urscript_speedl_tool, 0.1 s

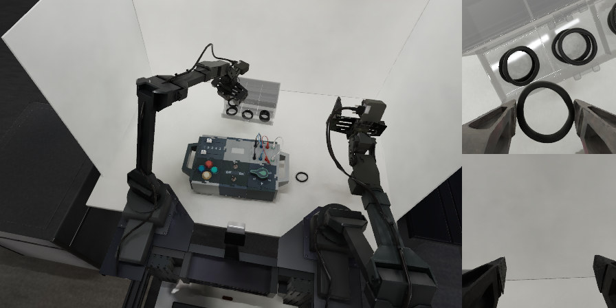R 353 603 584, 12 3 99, 99 6 -12, 67. L 7 828 821, 17 96 21, 78 0 -63, 43. Camera 976, 0 83 56, 100 0 0

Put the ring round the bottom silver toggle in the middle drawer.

speedl(in_tool([0.000, 0.000, 0.000, 0.00, 0.00, 0.00]), a=5) # right
rq_move(0) # right
speedl(in_tool([0.024, -0.024, 0.021, 0.00, 0.00, 0.00]), a=5) # left
rq_move(165) # left
